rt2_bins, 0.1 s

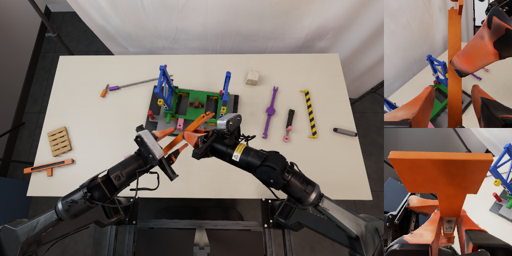R 192 22 394, 45 85 -28, 52 -50 -69, 20. L 183 58 374, 62 -71 -34, -78 -60 -17, 43. Camera 2 -3 980, 33 3 -94, 2 -100 -3

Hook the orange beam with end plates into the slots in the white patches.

0 128 128 127 128 127 128 255 128 127 128 128 128 127 255
